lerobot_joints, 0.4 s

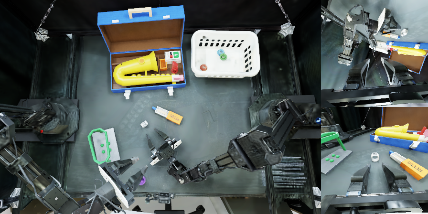R joints 30 47 2 -86 76 140, -63 48 26, 78 58 -23, 59 -80 -1, 34. L joints -51 10 16 65 76 40, -176 73 210, 52 -71 -46, 59 70 -41, 36. Camera -136 -5 860, 22 2 -98, -1 -100 -2
{"right_j1.pos": 29.9, "right_j2.pos": 47.3, "right_j3.pos": 2.2, "right_j4.pos": -85.6, "right_j5.pos": 76.1, "right_j6.pos": 140.4, "right_grip.pos": 57, "left_j1.pos": -50.9, "left_j2.pos": 9.9, "left_j3.pos": 16.2, "left_j4.pos": 65.1, "left_j5.pos": 75.8, "left_j6.pos": 39.8, "left_grip.pos": 59}

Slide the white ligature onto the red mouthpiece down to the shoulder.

{"right_j1.pos": 28.7, "right_j2.pos": 46.9, "right_j3.pos": 1.4, "right_j4.pos": -85.5, "right_j5.pos": 74.6, "right_j6.pos": 137.9, "right_grip.pos": 70, "left_j1.pos": -50.9, "left_j2.pos": 9.9, "left_j3.pos": 16.2, "left_j4.pos": 65.1, "left_j5.pos": 75.8, "left_j6.pos": 39.8, "left_grip.pos": 61}
